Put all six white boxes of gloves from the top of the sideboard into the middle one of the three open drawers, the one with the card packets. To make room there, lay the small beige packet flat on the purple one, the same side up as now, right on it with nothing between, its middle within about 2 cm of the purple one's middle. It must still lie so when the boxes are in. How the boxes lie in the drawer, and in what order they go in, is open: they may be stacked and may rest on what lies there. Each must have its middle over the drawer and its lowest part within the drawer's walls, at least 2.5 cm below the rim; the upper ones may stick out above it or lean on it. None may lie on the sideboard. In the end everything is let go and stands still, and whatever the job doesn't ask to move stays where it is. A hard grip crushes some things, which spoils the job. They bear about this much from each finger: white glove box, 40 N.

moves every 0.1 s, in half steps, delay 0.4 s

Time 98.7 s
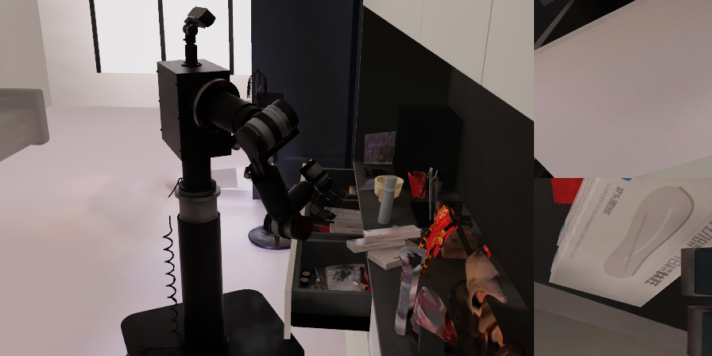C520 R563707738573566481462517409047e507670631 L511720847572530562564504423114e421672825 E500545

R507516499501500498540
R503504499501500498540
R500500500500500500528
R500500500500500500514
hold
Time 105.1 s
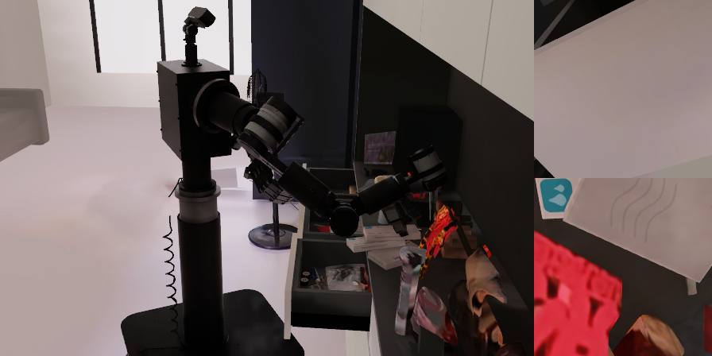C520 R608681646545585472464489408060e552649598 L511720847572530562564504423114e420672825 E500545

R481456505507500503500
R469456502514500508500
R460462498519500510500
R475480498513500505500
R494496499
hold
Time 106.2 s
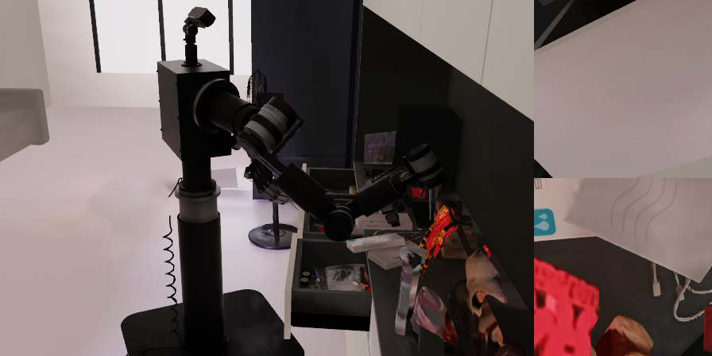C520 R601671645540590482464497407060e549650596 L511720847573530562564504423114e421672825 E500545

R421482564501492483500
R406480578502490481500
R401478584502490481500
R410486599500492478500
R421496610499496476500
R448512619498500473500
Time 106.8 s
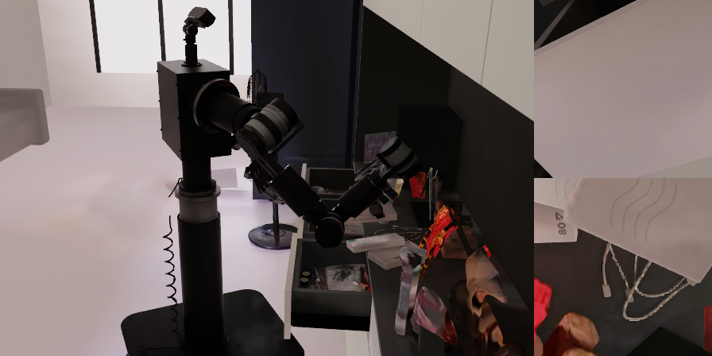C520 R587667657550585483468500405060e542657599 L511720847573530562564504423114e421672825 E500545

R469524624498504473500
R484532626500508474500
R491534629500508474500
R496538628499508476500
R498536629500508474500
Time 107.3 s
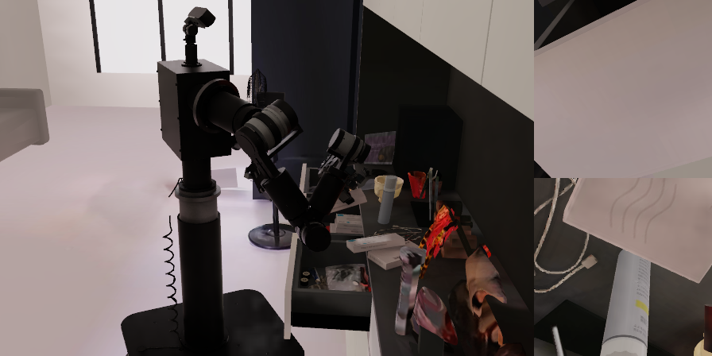C520 R568667684567572484472505404060e528666612 L511720847573530562564504423114e421672825 E500545

R496540628500506474500
R497540627500506474500
R497558601501506481500
R493574578504504486500
R494586545502504494500
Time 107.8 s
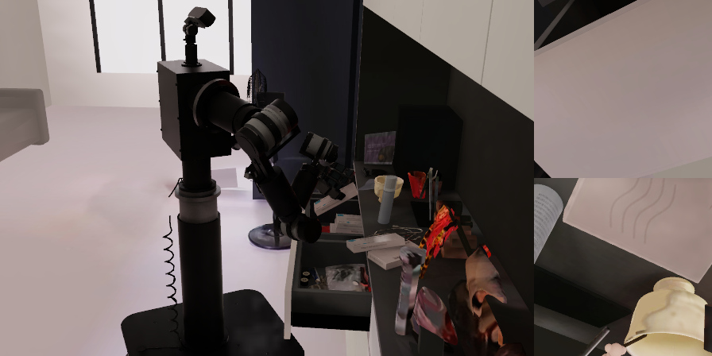C520 R567677717581554479468512406060e514669628 L511720847573530562564504423114e421672825 E500545

R492588525
R492576514
R492566509501500503500
R491546507500498504500
R492530503499498506500
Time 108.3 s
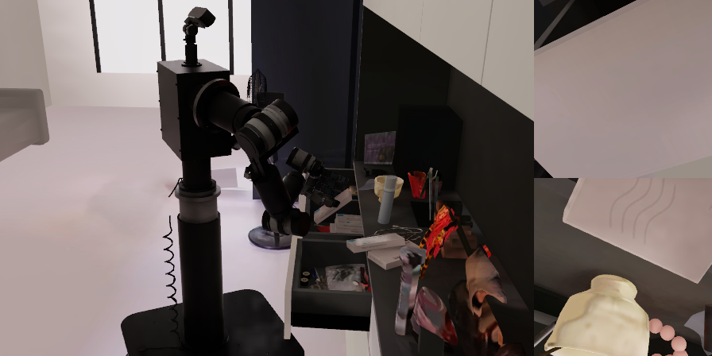C520 R566695738587543476466518408060e505670635 L511720847573530562564504423114e421672825 E500545

R496514500500498504540
R498504499502500501540
R500500500500500500515
hold
hold
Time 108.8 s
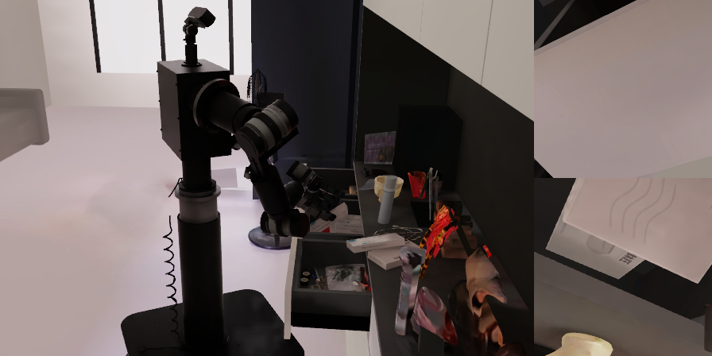C520 R564708740585547477466516407060e504670634 L511720847573530562564504423114e421672825 E500545

hold
hold
hold
hold
hold
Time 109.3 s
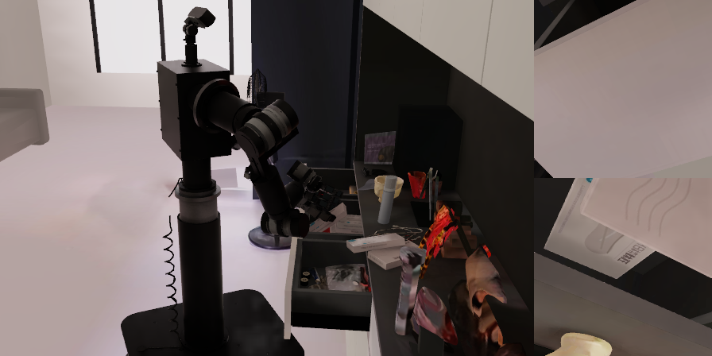C520 R564708740585547477466517407100e504670634 L511720847573530562564504423114e421672825 E500545

hold
R494482498502500501500
R488462497504498500500
R482430490502502510508
R478408486498508519508
R484400456495506522509
R488406425493504527506
R497436394494500524500
R501458374496492516500
R501470366496490516500
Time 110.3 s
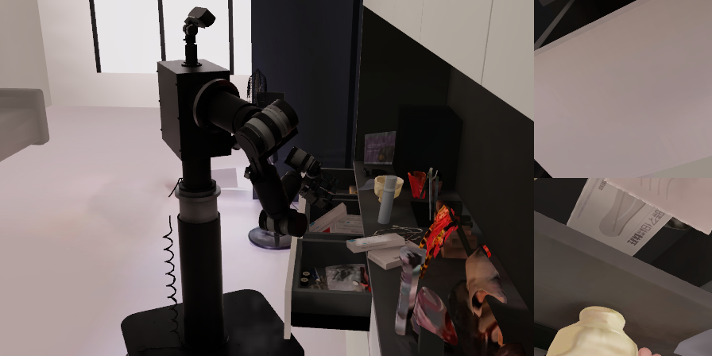C520 R559692737580555475462514408111e503670636 L511720847573530562564504423114e421672825 E500545

R503470366496490516500
R506470368496490516500
R510472369496490516500
R522478372497490516500
R533486377498492514500
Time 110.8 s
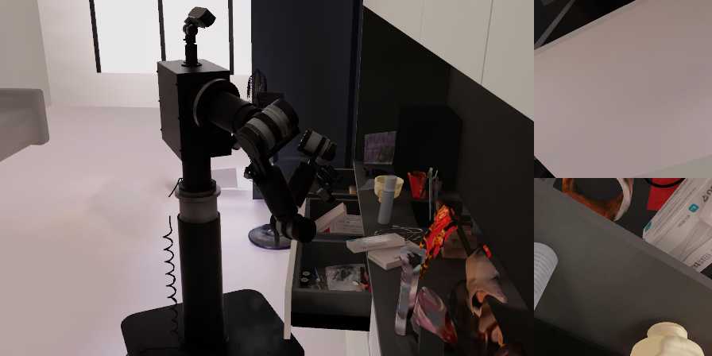C520 R558676708569568476464503407114e513669629 L511720847572530562564504423114e420672825 E500545

R551496387496494514500
R561504393496496514500
R569512403496498514500
R574516412497500512500
R574518418497500512500
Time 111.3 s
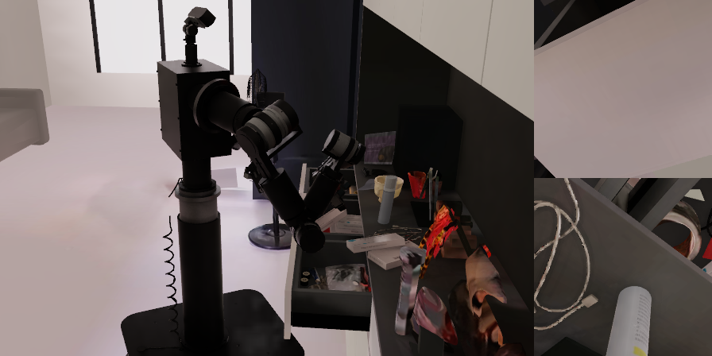C520 R564671675560577479472495404114e527666613 L511720847572530562564504423114e420672825 E500545

R571518419495500511500
R554512438496500509500
R540508458498500506500
R519504480
R505500493
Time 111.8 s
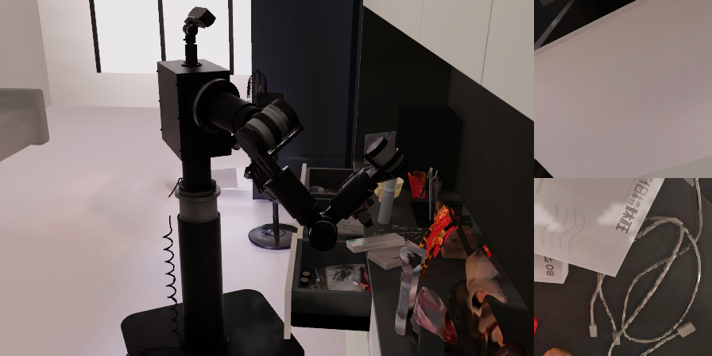C520 R582675651551583477475489404114e539659601 L511720847573530562564504423114e421672825 E500545

hold
hold
hold
R509512499
R519522497
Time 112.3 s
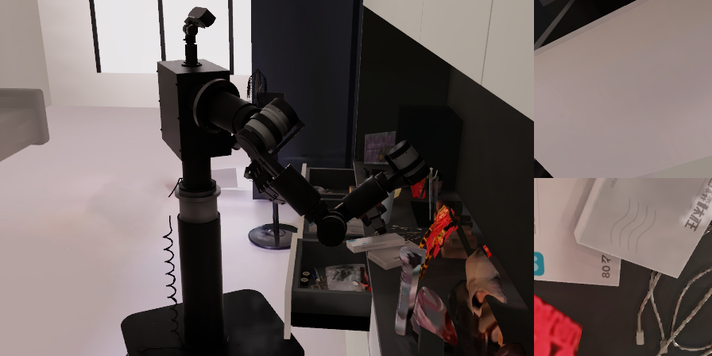C520 R589676643548584476475487404114e545654597 L511720847573530562564504423114e421672825 E500545

R522534494
R525542491
R518538493
R511530494
R506518502502500501486
R501510509502500501486
R499506513500500500491
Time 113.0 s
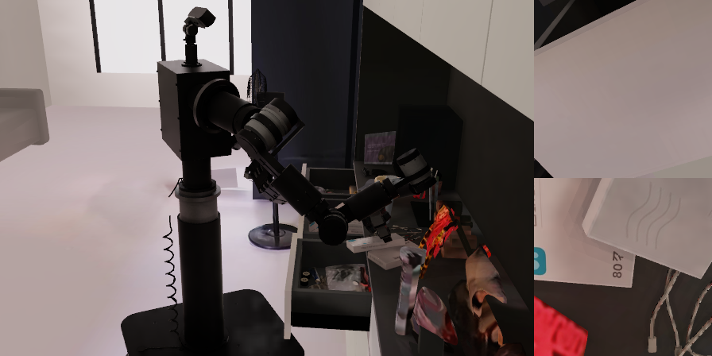C520 R594683643549584476476487404114e545654597 L511720847573530562564504423114e421672825 E500545

R498506514500500500487
R500506511500500500492
R499504508500500500488
R500502504500500500483
R499502502500500500483
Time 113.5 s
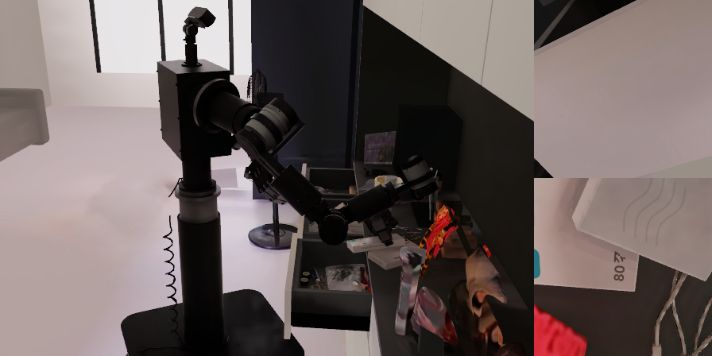C520 R595687643548585477475487404087e545654597 L511720847573530562564504423114e421672825 E500545

hold
hold
hold
hold
hold
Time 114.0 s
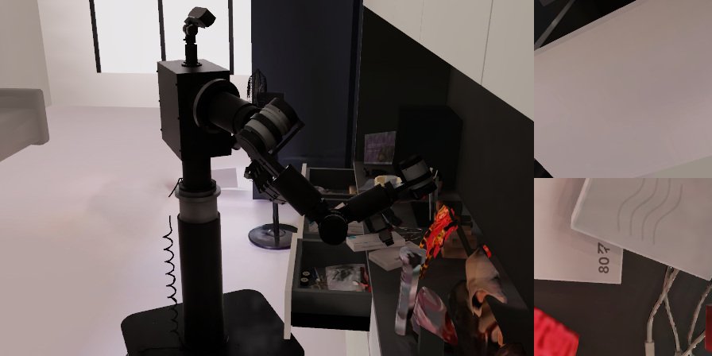C520 R595688645548584477475488404061e545655598 L511720847573530562564504423114e421672825 E500545

hold
R490478502504500502500
R480456507507500505500
R468456504515500506500
R460462498520498509500
R474480495512498507500
R494494499
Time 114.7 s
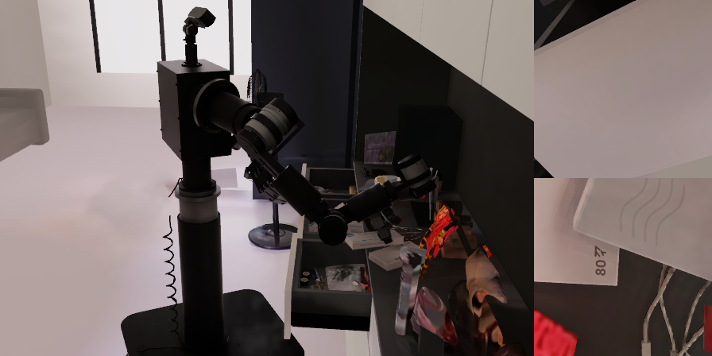C520 R594685645547585478475488404060e545655598 L511720847573530562564504423114e421672825 E500545

hold
hold
hold
R491492516500500496500
R480482533499498491500
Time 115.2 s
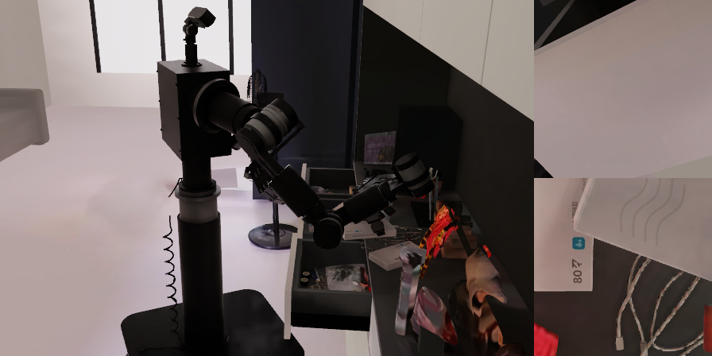C520 R588678645543589486476497403060e542656597 L511720847573530562564504423114e421672825 E500545

R458468563502496486500
R442454584504496480500
R435452603504496476500
R433456613502498475500
R447472625501504472500
R463486634502508470500
R478504638504514471500
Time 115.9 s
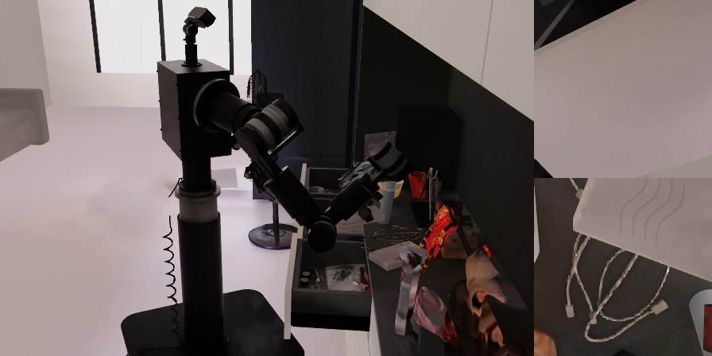C520 R578670660554583488478500402060e537660604 L511720847573530562564504423114e421672825 E500545

R489516639504516471500
R494524637503518473500
R496526637503516473500
R496526637504516471500
R497526636504516471500
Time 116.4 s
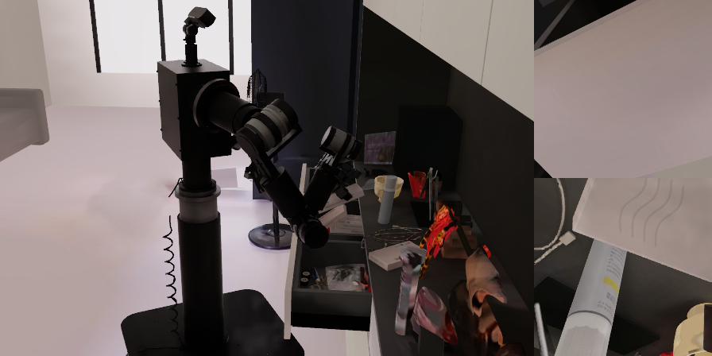C520 R568667693573567484472508404060e525667621 L511720847573530562564504423114e421672825 E500545

R495546615503512477500
R492564596503510484500
R491580561503506493500
R490588535
R490584518
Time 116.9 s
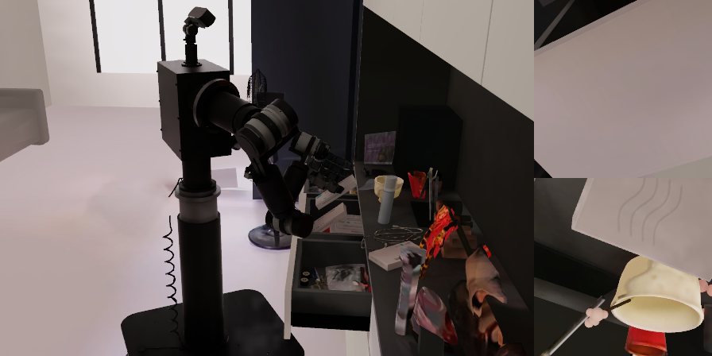C520 R568674729584547474462519410060e507669636 L511720847573530562564504423114e421672825 E500545

R489578511501500503500
R490554504500498504500
R492534499498498504500
R496516500499498502540
R498504499499500502540
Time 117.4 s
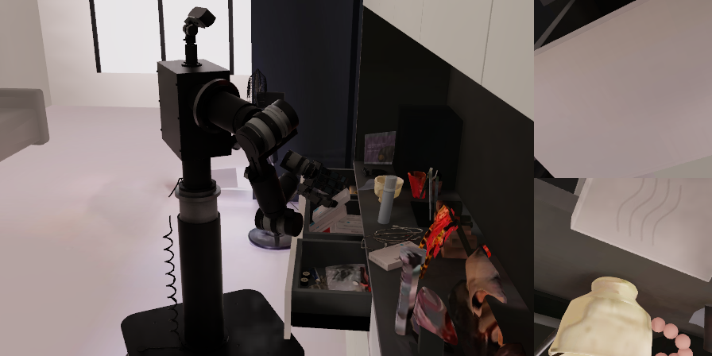C520 R565695741585544472460522411060e499670637 L511720847572530562564504423114e421672825 E500545

R500502500500500500515
hold
hold
hold
hold
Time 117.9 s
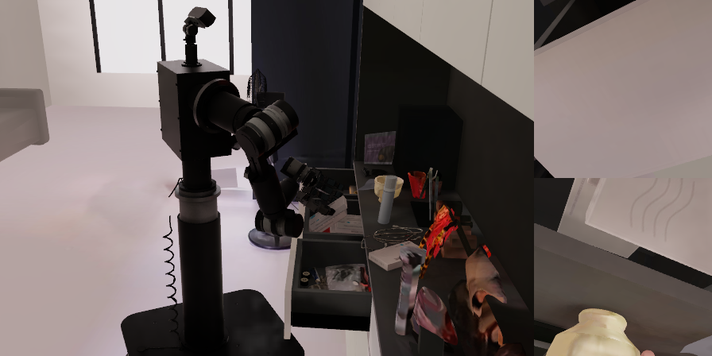C520 R564702741585546473460521411100e499670635 L511720847572530562564504423114e421672825 E500545

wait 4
R496482505
R490464509
R481436498499502513509
R476416485496504524509
R483422438496498529508
R489438398496492529505
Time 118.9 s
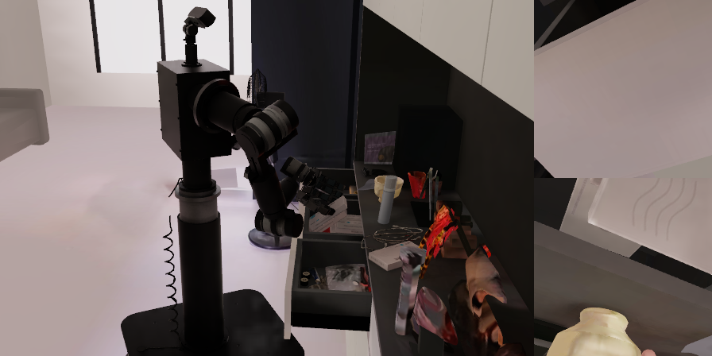C520 R563700741585545473460520410100e499670636 L511720847572530562564504423114e421672825 E500545

R500456374497486523500
R502468368498482519500
R503472366499482517500
R503470366499482517500
R507472368499482517500
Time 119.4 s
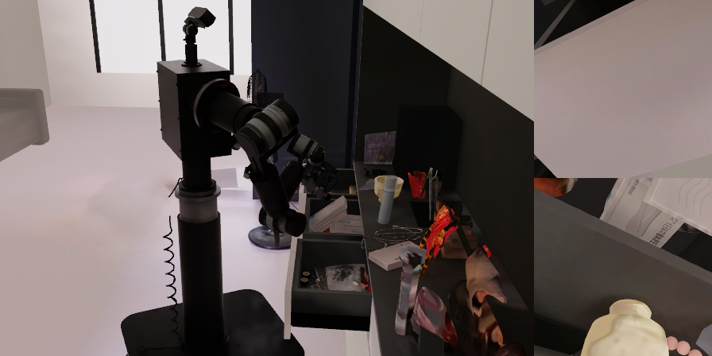C520 R559681727573563474460510409114e504668638 L510720848572530562564504423114e420672825 E500545

R511472368499482517500
R520480372500484515500
R529488376501484513500
R540498380503486514500
R549504386503490512500
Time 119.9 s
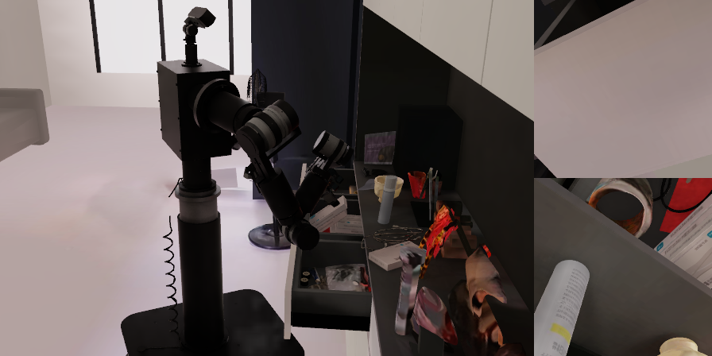C520 R559674696566573484473504404114e518669622 L511720848572530562564504423114e420672825 E500545

R556512395502492510500
R558516401501492509500
R559518403502494510500
R560518406502494510500
R560518406501494509500e547448435
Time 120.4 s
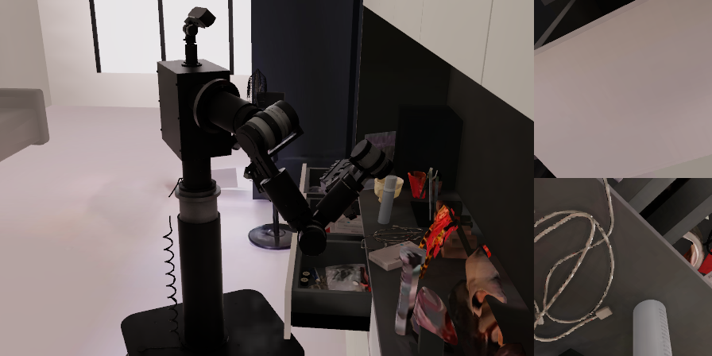C520 R569672662557582494486503401114e532663602 L511720848572530562564504423114e420672825 E500545

R561516404501494509500e552438435
R561516404502494510500
R558516410502494510500
R542512431501496507500
R530506450e540450487
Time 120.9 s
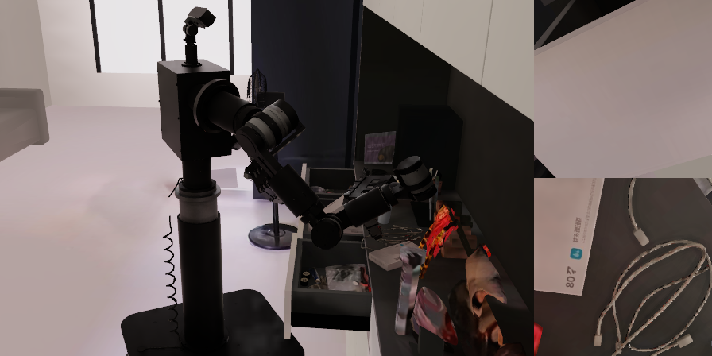C520 R585677637550587499492504400114e543652588 L511720848572530562564504423114e420672825 E500545

R516502477e521472487
R506498492
hold
hold
hold
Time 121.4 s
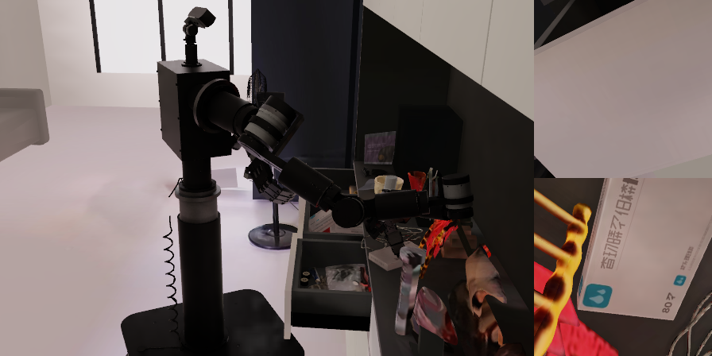C520 R596681619545589502496505400114e556638583 L511720848572530562564504423114e420672825 E500545

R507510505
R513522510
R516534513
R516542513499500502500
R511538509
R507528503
